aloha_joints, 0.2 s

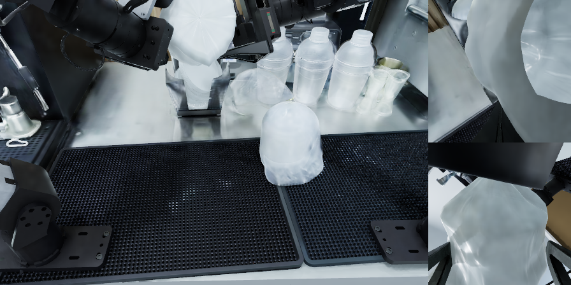R joints 32 95 66 3 -75 103, 247 36 267, -31 94 -12, -57 -28 -78, 97. L joints -53 51 50 -42 -20 -15, 208 127 230, 69 -35 -63, -47 -88 -3, 0. Camera -237 51 427, 76 -1 -65, -2 -100 0
[-0.933, 0.883, 0.881, -0.732, -0.356, -0.267, 0.00, 0.556, 1.657, 1.152, 0.044, -1.300, 1.800, 0.98]

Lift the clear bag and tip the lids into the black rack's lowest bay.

[-0.938, 0.904, 0.906, -0.716, -0.369, -0.300, 0.00, 0.546, 1.716, 1.184, 0.009, -1.344, 1.908, 0.97]
